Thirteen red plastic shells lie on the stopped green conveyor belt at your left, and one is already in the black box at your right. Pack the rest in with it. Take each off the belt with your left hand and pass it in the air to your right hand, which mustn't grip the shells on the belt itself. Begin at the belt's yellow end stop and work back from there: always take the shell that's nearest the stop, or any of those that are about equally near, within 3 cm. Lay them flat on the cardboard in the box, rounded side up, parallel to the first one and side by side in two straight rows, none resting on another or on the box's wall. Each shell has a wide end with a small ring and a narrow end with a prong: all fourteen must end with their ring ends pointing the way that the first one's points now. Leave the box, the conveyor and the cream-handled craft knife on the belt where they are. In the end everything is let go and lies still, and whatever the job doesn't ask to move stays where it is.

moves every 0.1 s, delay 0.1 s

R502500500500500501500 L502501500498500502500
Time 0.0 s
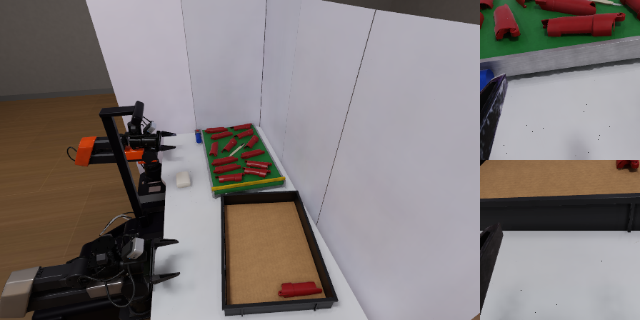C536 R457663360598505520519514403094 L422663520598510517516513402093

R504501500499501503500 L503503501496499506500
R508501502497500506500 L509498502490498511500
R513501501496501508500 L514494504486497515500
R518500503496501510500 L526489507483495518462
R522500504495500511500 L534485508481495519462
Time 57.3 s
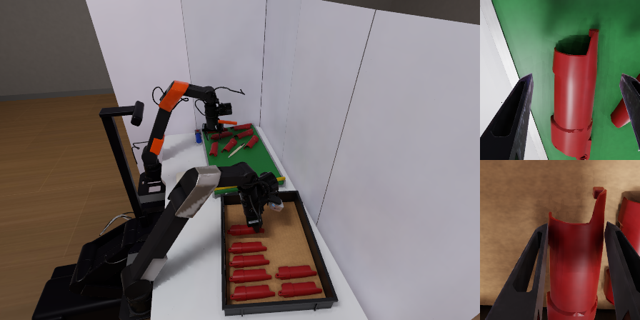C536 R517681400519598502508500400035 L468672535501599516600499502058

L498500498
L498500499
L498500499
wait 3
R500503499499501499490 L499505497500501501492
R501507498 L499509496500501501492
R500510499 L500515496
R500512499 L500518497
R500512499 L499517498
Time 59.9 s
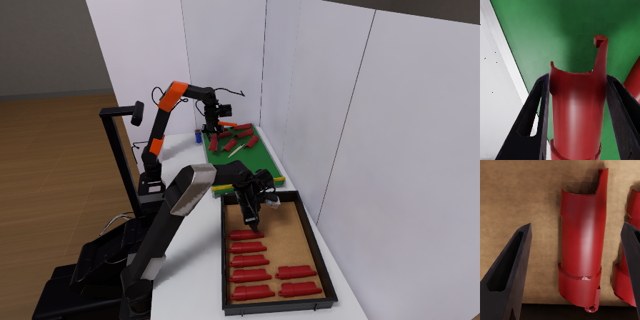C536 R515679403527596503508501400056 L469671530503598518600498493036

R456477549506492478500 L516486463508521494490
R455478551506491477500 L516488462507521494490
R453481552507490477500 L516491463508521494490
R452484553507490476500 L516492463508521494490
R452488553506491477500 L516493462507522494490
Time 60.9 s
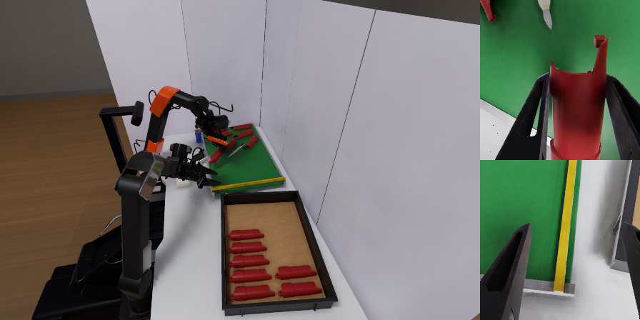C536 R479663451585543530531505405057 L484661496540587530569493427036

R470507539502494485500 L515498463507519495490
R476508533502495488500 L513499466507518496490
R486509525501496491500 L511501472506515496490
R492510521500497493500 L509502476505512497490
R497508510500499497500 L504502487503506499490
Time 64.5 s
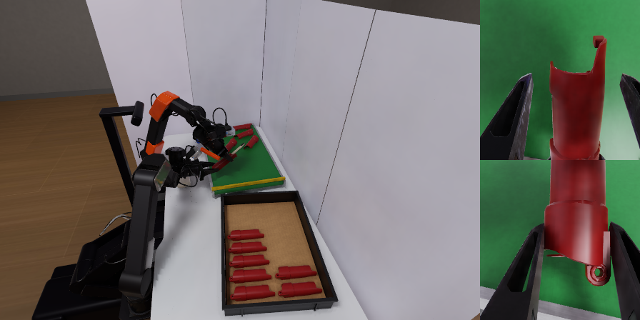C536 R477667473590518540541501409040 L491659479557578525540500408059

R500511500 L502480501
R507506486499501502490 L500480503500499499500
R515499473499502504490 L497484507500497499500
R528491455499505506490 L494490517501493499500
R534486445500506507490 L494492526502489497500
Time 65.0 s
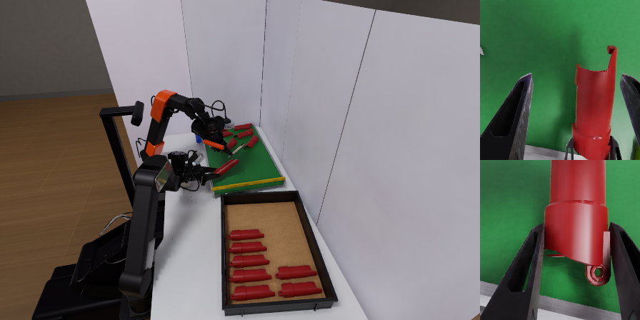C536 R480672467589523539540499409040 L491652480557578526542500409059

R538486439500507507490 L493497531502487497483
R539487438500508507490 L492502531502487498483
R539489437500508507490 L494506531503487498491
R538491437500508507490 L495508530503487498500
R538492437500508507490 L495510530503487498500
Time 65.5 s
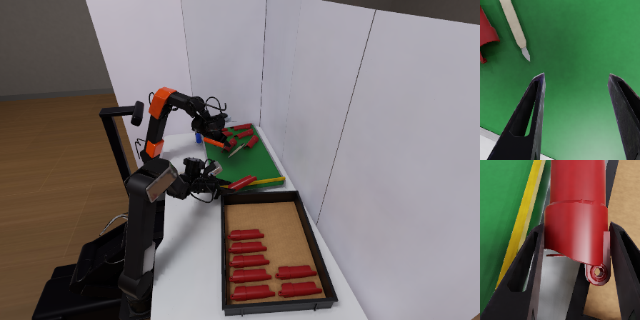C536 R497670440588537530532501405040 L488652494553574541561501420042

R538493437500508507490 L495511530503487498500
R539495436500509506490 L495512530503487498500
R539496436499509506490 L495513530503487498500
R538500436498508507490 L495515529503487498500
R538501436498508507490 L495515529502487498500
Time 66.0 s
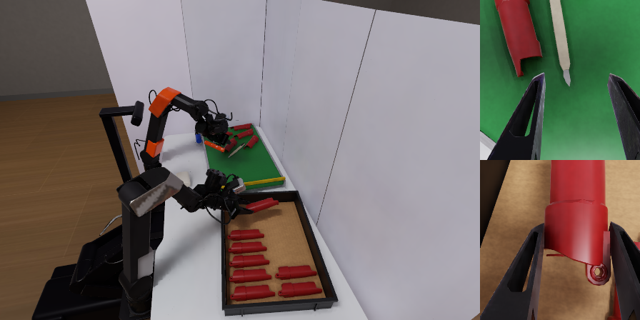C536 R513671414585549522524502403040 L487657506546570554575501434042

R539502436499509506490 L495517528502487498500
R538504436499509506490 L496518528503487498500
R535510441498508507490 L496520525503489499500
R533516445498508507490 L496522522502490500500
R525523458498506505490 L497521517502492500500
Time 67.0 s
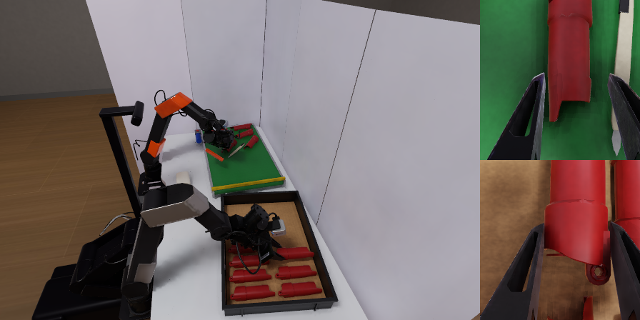C536 R537682374576564506508500400040 L485671524532564570591499459042

L498499501
hold
hold
hold
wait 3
R499503499 L500505502500500500510
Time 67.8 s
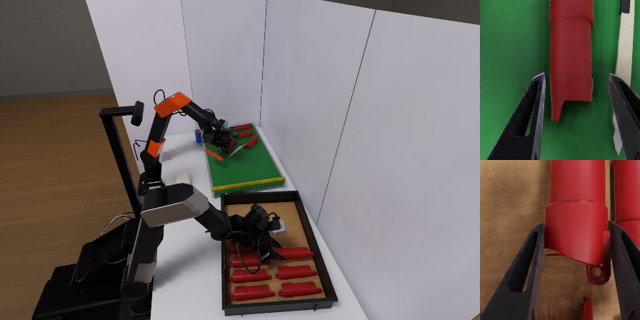C536 R537681374576564506508500400040 L485671524532564570591499459042

R498507499 L500510503500500500510
R498512499 L500515503500500501505
R498516500501500502490 L500518502
R498518500 L499518501
R498517499 L499518501
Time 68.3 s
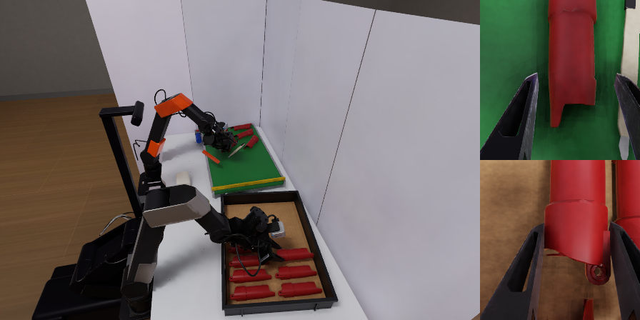C536 R537683374577563507508500400040 L485675525533564569591498458052

R498513500 L499513501
R499510500 L500509500
R499506500500500500514 L500506500500500500460
R499505500500500500509 L500504500500500500460
R499504500500500501507 L500503500501500501464
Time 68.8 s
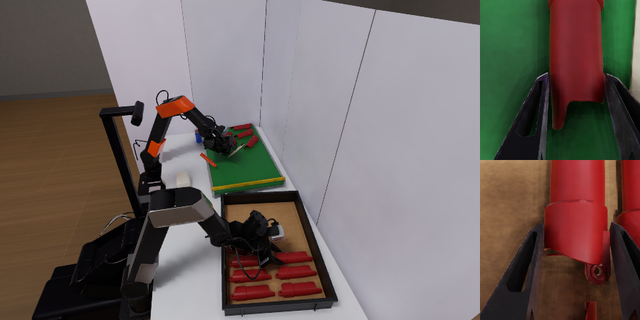C536 R537687374577563507508501400044 L485680525533564569591498459037

R499504500 L500502500500500501466
R499499500 L500498499500500501466
R498496500 L500494500500500501466
R499486500 L501485499
R500477501 L502477499
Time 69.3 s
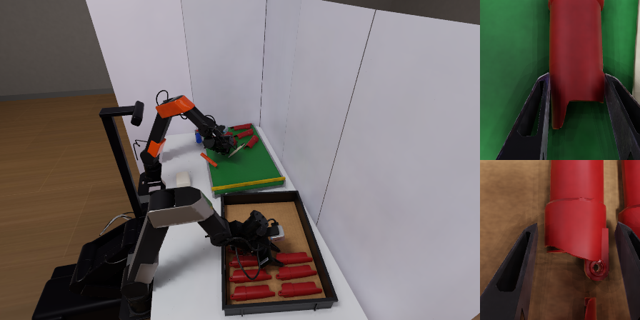C536 R536687374576565507508500400048 L484679525532564570591501458036

R494470508500492499509 L500474490500508499490
R486468516499485499509 L498474482500515499490
R477469523499477499506 L493480471499524500490
R471470531499471499500 L491485464499530501490
R467474532499469499500 L488489461498532501490
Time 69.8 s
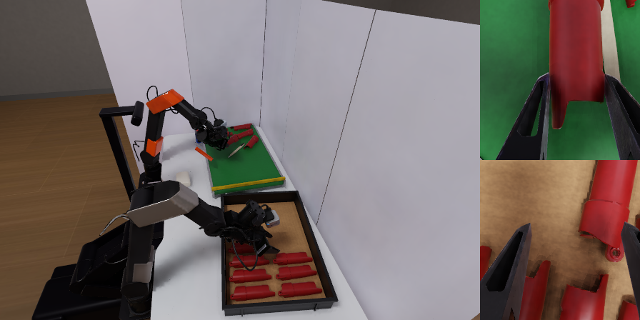C536 R529676381571566525534499406057 L483668518547565560577503437036

R466476533499468499500 L488491461498533501490
R466479534499468500500 L488493462499533501490
R467481535498468500500 L487494462499533501490
R467483535498468500500 L487495461499533502490
R466485536499468501500 L488495461499532502490
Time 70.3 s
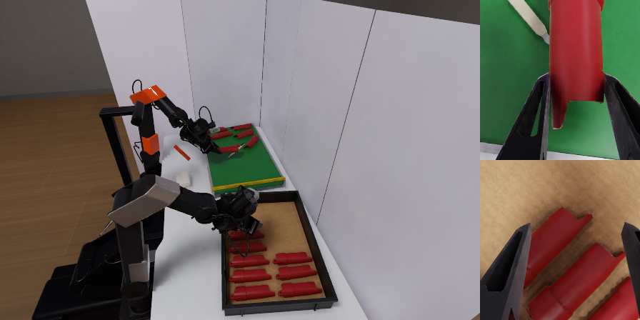C536 R512666397546568557580496440057 L478665498569568523527505404036

R466487536499468502500 L488496461499532501490
R467489537498468502500 L488497462499533501490
R467492537498468502500 L488497462499533502490
R467494538498468502500 L488497463499532502490
R467496538497468503500 L488497462499532502490
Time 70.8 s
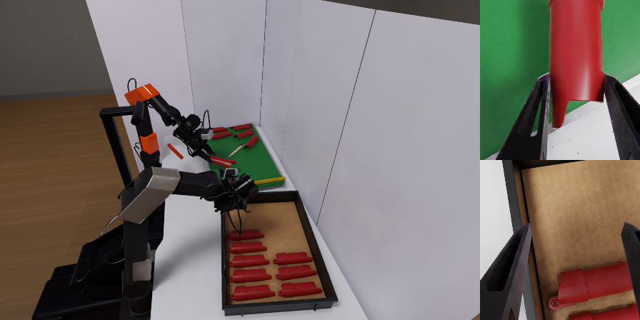C536 R495658414508570571600495493057 L472664478567571479467504406036

R467497539497468503500 L489496462499532502490
R469500538498471503500 L491497464499530502490
R471503537498473503500 L492500466500528503490
R476507533497479503500 L493501471500524503490
R481511532498483503500 L494500474500520502490
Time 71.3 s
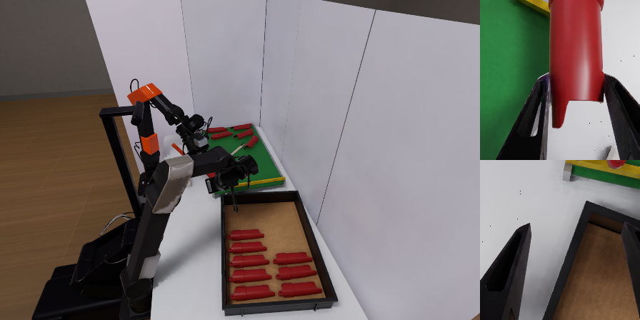C536 R481655429475572564592496539057 L466663462546573449425502434036

R489510519498490502500 L498500486500510501490
R496508508498497502500 L501499496
R499505502
R499502501
R499502500
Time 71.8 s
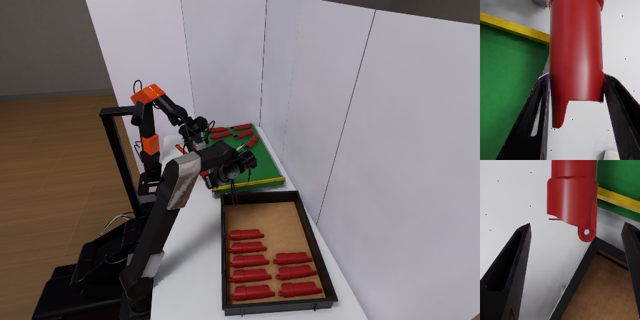C536 R476657436465573559585499552057 L464663456535574442414500448036

hold
hold
hold
hold
hold
hold
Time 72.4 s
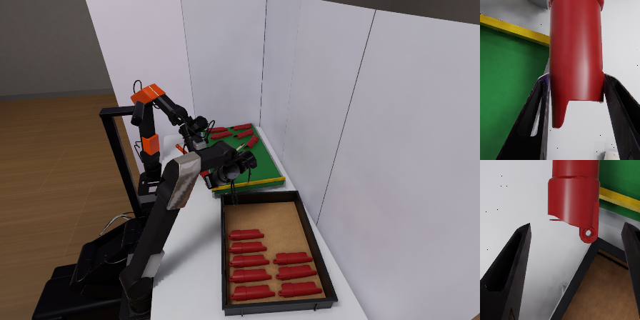C536 R476657436465573558585500552057 L464663456535574442414500448036

hold
R498504503
R495507505
R492511508500500500500
R490511510
R490511510
R491510509
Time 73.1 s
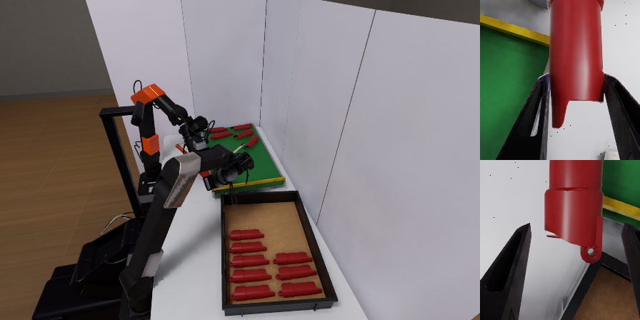C536 R474662440465573559586500551057 L464663456535574442414500448036

R494507506
R496504504
R498502502500501499460
R498500501500501499460
R498499500500500500460
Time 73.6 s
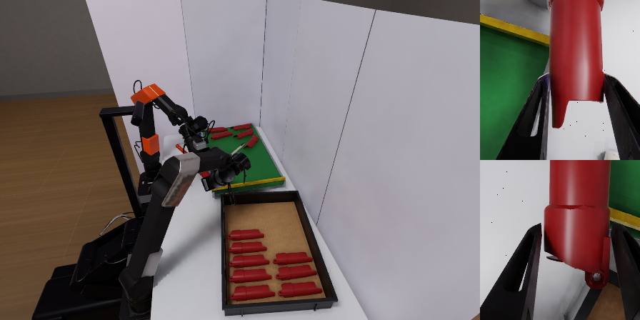C536 R473665442465573559586500551042 L464663456535574442414500448036

R499498501500499500461
R499499501500499500461 L500500500500499500524
R499499501500500500461 L500500500500499500524
R499500501 L498497502500500500520
R499501500 L496493504
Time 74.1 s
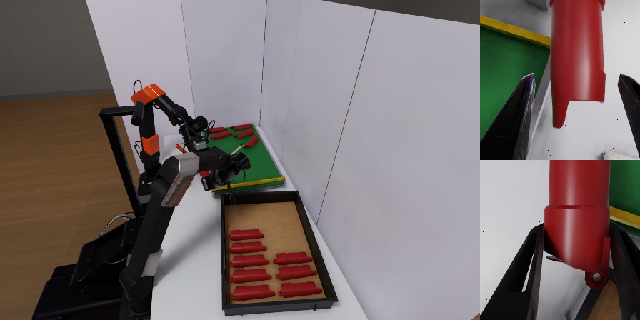C536 R473665442466573559586500551040 L464663456535574442414500448057

R500502499 L494485509
R501504498 L492477514
R510503490500506500490 L498477522500493498500
R518501483500513500490 L505480528500486498500
R528498475499522500490 L515488535500477498500
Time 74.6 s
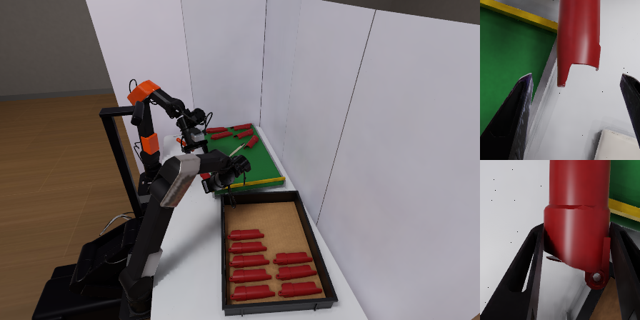C536 R474667440467573560588501547040 L463656463538574445418500443059

R532497471499526500490 L522493540500470498500
R533497469499528499490 L525499542500468498486
R533498469499529499490 L525503541500468498486
R532498470499528499490 L526506540500468498493
R533498470498528500490 L526507539500468499500
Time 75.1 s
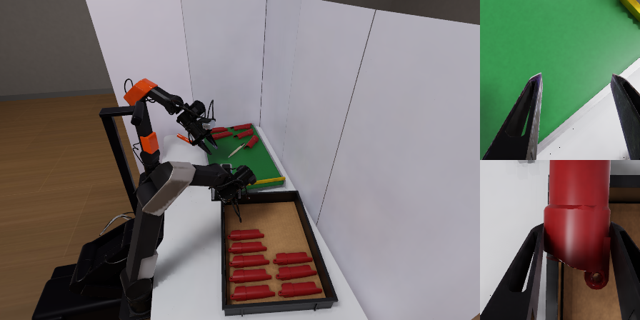C536 R490668427496575566600504502040 L475654483564572473459502409046

R533499471498529500490 L527510538500468499500
R533500471499529499490 L528511537501469499500
R531501471499528500490 L529510536501469499500
R531502471498528500490 L530510536500468499500
R532503472498528500490 L530511536500468499500
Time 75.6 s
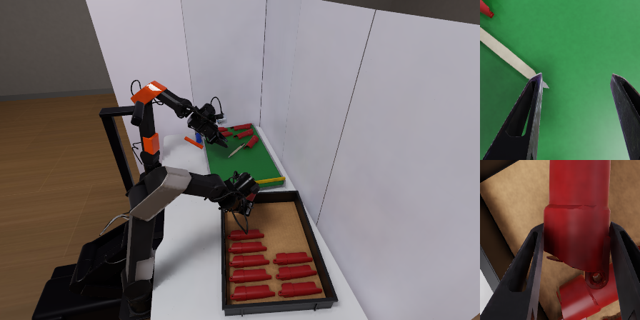C536 R504670415524577559590505457040 L487657501571570510512502401046

R531504473498528500490 L530513536501469499500
R532505472498528500490 L531514535501469499500
R531507473498528501490 L531515535500469500500
R532510473498528502490 L529516532500472500500
R533511474498528501490 L528515530501474500500
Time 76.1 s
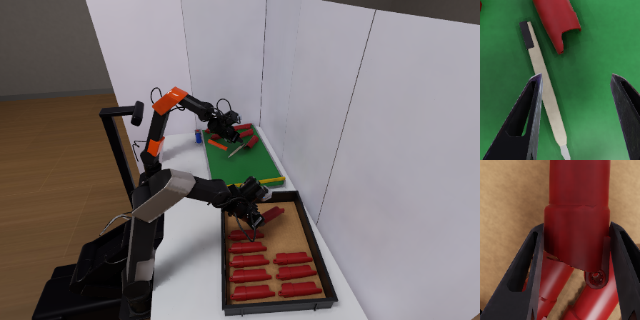C536 R521672399550580533552503415040 L503663521553569550569499427046

R531514475498526501490 L524514524501479500500
R528516477498524501490 L522514519500483499500
R522521481498519501490 L517514515500488499500
R517525485498514502490 L514514513501491500500
R509518493499507502490 L507508506501495500500
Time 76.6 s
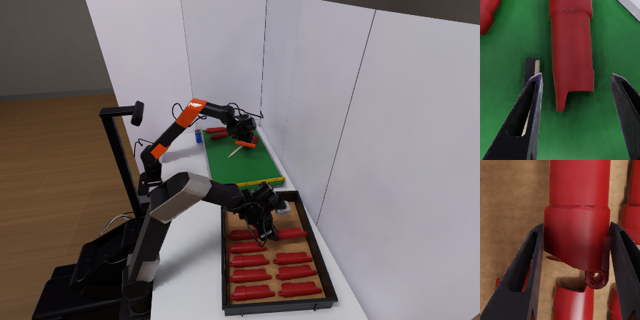C536 R534679388558581509513501401040 L513670531535568564588499453046

R504507499 L504503500500500500500
R502500501 L500499498
R502498500 L500497498
L500498499
L500500499
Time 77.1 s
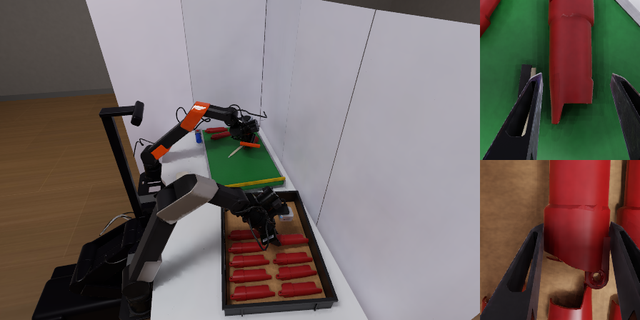C536 R535682387556582506510501400040 L514671532534568565589499455046

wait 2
R500502500 L499504500500500500507
R500506500 L498508500500500500507
R499511500500499499490 L497513501
R498515499 L498515501
R498515499 L498515501
R499513500 L498513501
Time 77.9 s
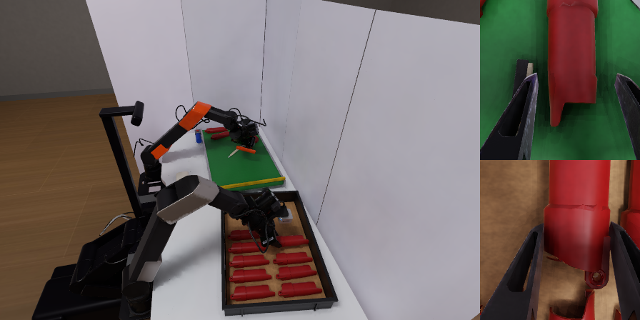C536 R536684388558581507509501400040 L514676533534568565589499455052

R499510500 L498509500
R499508500 L499505500
R499505500500500501514 L499502500500499500460
R499503500500500500509 L499501500500499500460
R499502500500500500506 L499500500500500500463
